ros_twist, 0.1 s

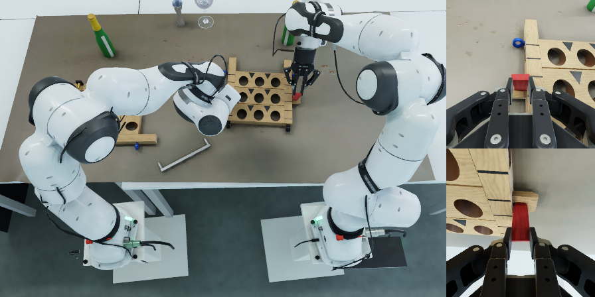R 462 -288 68, -63 9 -77, -6 -100 -7, 26. L 470 -4 56, 74 -10 -67, -8 -99 7, 25. Camera -228 -16 1160, 39 1 -92, -1 -100 -2

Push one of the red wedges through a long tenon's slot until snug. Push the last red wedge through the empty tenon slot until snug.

right_twist: {linear: {x: 0.022, y: -0.003, z: -0.017}, angular: {x: 0.03, y: 0.29, z: -0.01}}
right_gripper: {position: 0.000}
left_twist: {linear: {x: 0.000, y: 0.000, z: 0.000}, angular: {x: 0.00, y: 0.00, z: 0.00}}
left_gripper: {position: 0.000}
